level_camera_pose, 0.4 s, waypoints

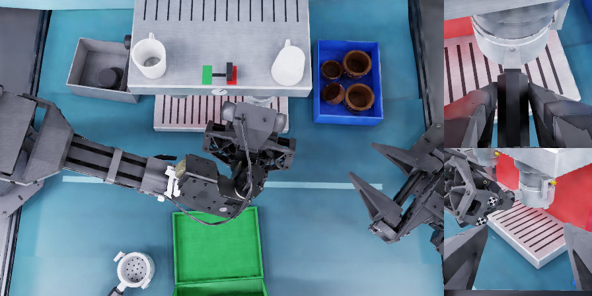R 218 598 143, -75 8 66, 66 -1 75, 55. L 51 688 247, 19 56 81, 97 0 -23, 20. Camera 801, -1 96 27, 100 1 0
R554650286425508566566499575055 L513672312519556581597500477020

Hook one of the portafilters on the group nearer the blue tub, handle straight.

L516672311502556583600500498000
